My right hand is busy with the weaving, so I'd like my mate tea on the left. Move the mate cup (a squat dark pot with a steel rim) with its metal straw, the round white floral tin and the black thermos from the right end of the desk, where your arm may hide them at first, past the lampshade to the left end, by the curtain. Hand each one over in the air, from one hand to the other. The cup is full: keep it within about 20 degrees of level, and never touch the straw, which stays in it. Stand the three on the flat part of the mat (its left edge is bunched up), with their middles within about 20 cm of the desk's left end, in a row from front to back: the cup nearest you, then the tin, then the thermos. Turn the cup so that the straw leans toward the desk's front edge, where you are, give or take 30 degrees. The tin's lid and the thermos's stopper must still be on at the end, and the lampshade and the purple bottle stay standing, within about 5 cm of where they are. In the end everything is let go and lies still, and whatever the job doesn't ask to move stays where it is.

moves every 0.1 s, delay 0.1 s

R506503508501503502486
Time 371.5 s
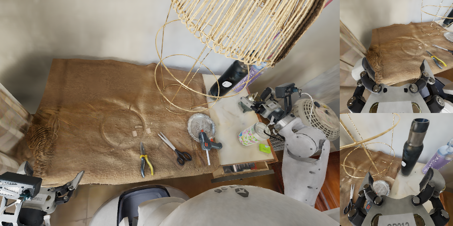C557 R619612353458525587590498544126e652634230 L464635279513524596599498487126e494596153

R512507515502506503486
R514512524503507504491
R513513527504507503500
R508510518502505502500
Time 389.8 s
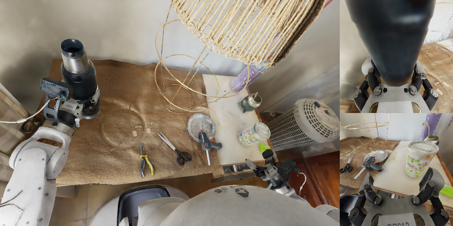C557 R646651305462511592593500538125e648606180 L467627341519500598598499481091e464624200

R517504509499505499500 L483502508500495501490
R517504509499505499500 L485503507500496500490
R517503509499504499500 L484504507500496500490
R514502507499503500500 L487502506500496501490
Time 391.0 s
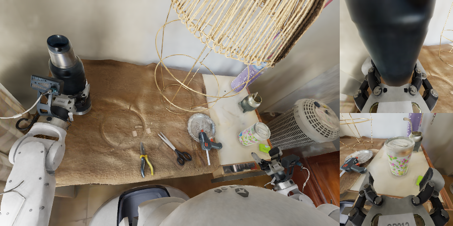C557 R659654311474514596597500526125e649611184 L457632345510501600600499490091e465626205

R503500502 L498500501
R502500501 L498499501
L498499501
L498499501
L499499501
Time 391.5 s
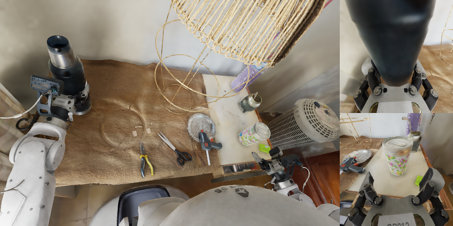C557 R660655311475514596597499526125e649611185 L457633346510501600600499490091e465626205

hold
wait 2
R498503505500501500483 L499501500
R496506510500501500483 L499503500
R491511520500501501488 L500506500
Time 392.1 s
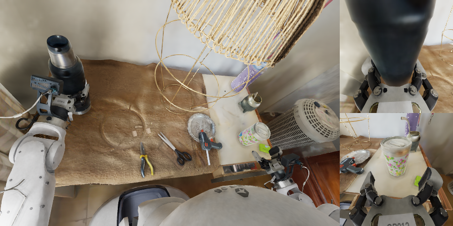C557 R660655313476514596597499524115e649612186 L457633346510501600600500490091e465626205

R490515527500502501500 L501508500
R488516531 L501510500
R488516531500502500500 L501510500
R490513528 L501509500
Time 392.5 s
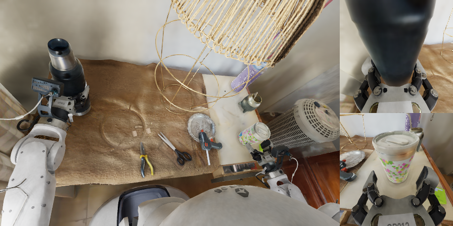C557 R658661323479514597598499521109e650619193 L456636346509501600600500491091e465626206

R491510524 L502508500
R495506514500500500460 L501505500500500500518
R497502505500501500460 L501503500500500500518
R499501500500500500460 L501501500500500500515
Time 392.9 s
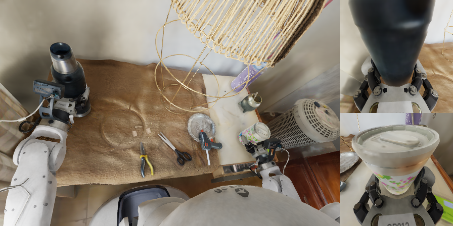C557 R656664331480514597598499520087e650624199 L457636346509499600600500491098e465626206

R498501499500500501460 L500512498497499500500
R498501499500500501460 L500513498497499500500
R499500499500500500460 L501513498497500500500
R499500499500500500460 L501511498
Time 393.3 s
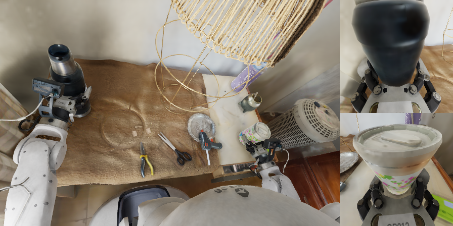C557 R656664331481514597598499520075e650624199 L457635346509498600600500491107e466626206

R499492499 L501507499498500500520
R499485499 L500503499499500500520
R501485500 L500501500499500500513
R501486501
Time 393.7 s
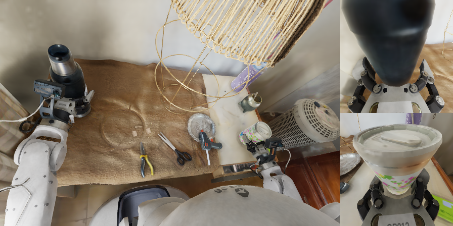C557 R655662331480515597598500520075e650624198 L457637346509500600600500491124e466626206

R501487500
R501486500
R502489500
R501490500
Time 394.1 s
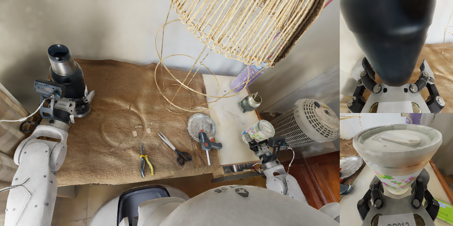C557 R655658331480515597598500520075e650622197 L457638346509500600600500491126e466626206

R501490500
R501491500
R502491500
R501493500
